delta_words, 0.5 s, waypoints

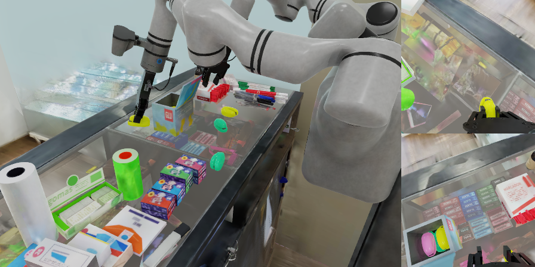R 33 339 889, -30 93 20, 75 11 65, 41. L -170 370 709, -34 94 0, -19 -6 98, 20. Camera 463, 0 51 86, 100 0 0

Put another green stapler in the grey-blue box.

R right 36 down 15 near 47 tipnear 2 cw 9 tipright 2 open 1 L right 7 up 15 away 6 tipnear 4 cw 10 tipleft 1 close 11
